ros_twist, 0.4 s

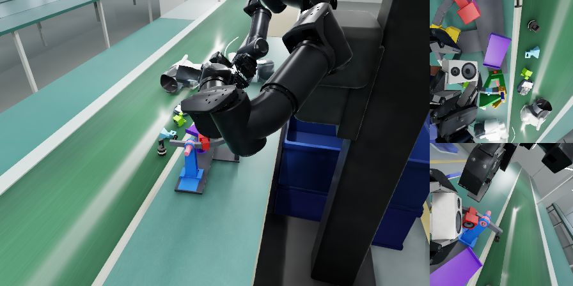R 304 -5 232, 26 85 -45, 66 -50 -56, 64. L 307 34 273, 19 -62 -76, -7 -78 62, 60. Camera 52 989 788, 21 -79 -57, -97 -26 0

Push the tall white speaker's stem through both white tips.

right_twist: {linear: {x: 0.000, y: 0.000, z: 0.000}, angular: {x: 0.00, y: 0.00, z: 0.00}}
right_gripper: {position: 0.052}
left_twist: {linear: {x: 0.007, y: -0.015, z: -0.019}, angular: {x: 0.00, y: 0.00, z: 0.01}}
left_gripper: {position: 0.060}
